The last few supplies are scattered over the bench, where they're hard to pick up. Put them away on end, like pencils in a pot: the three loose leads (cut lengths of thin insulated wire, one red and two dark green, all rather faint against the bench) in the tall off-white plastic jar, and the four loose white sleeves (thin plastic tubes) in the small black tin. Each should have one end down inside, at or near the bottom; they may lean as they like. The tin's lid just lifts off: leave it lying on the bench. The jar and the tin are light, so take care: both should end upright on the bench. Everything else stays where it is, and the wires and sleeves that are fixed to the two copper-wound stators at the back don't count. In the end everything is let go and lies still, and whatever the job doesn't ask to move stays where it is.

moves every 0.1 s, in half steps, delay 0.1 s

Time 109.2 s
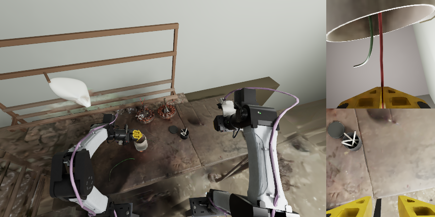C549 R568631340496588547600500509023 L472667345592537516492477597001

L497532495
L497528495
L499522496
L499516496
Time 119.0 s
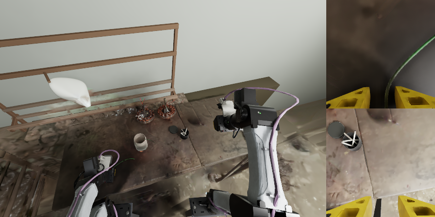C549 R568631340496588547600500509023 L426706307496589545600502505023

L502506494
L502506494
L502506494
L502506494
L502506494496500499478
L502506494496500499478
L500506494496500501492
L498506493
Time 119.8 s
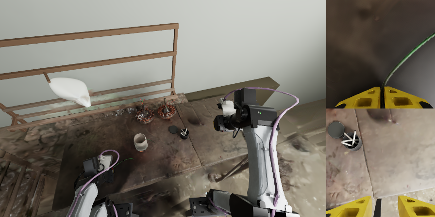C549 R568631339496588547600500509023 L426706308497589545600500505004

L498506493
L496506492
L500492494497500503498
L503478497498502506498
L512444508504516518498
L518410521513528532498
L520372542524536544498
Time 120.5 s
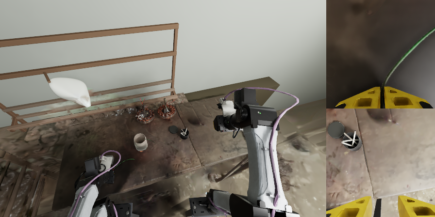C549 R568631339496588547600500509023 L430703307496589545600506497004

L517356552530538548498
L518360548527538551498
L517364545527536553498
L518364548529538554498
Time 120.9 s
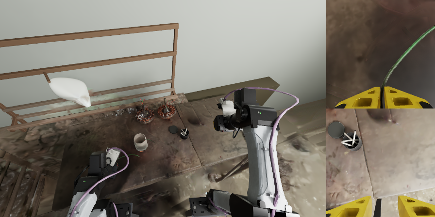C549 R568631339496588547600500509023 L436683315491579561592530475004

L517360552530538554498
L517358556534538556498
L520356559534540556498
L524358561536540556498
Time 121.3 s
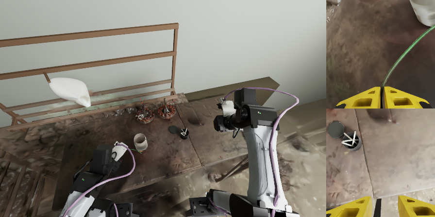C549 R568631339496588547600500509023 L441667321489569572573555459003

L529354566541542554498
L534354570543546554498
L536352571546546553498
L541354573548550554498
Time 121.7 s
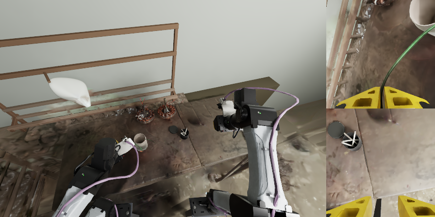C549 R568631339496588547600500509023 L446653329492557582545576452003

L545358574550552552498
L551372574550554552498
L558378574552558553498
L558402572553558549498
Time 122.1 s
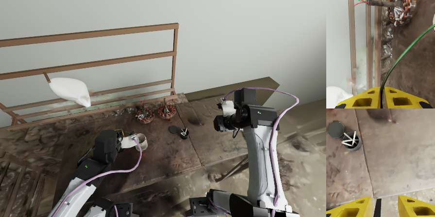C549 R568631339496588547600500509023 L452644339501545589510589455003

L557420569552556547498
L547446556547546537498
L538474544541536530498
L527476528532524519498
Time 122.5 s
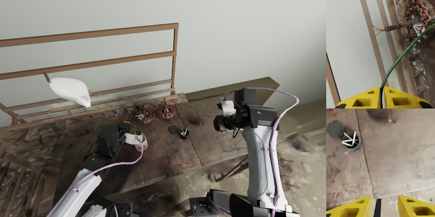C549 R568631339496588547600500509023 L459643347515535593483593468003

L516462520528516509498
L508446515527508502498
L503444511524504497498
L501454509518502496498
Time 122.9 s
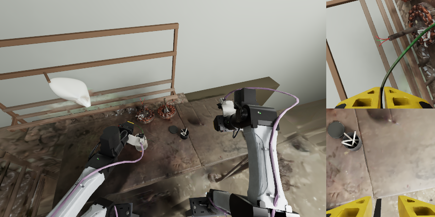C549 R568631339496588547600500509023 L461645349521531593474593475003

L500460506516502497498
L498462506514500496498
L498466506512500496498
L499472504509500497498
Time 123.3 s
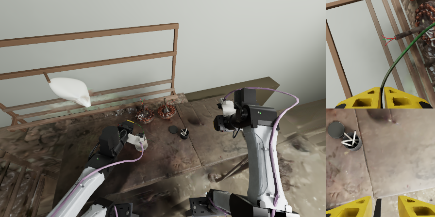C549 R568631339496588547600500509023 L462642350522527594474594479003

L499478502507500498498
L500482500
L500486500
L500488500
